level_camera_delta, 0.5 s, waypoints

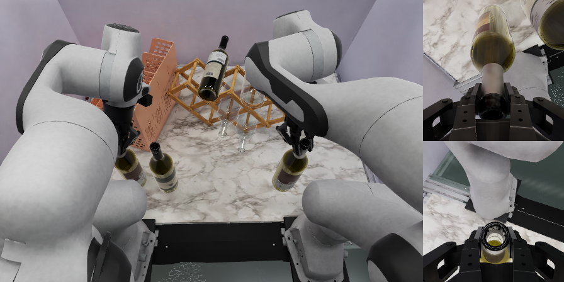R 250 628 343, 24 81 -53, -92 2 -39, 27. L -263 669 364, -24 89 -39, 87 1 -50, 27. Camera 935, 1 87 50, 100 -1 0

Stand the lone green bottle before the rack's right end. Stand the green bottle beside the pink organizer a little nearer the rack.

R570513529501498502473 L507504497501498498473
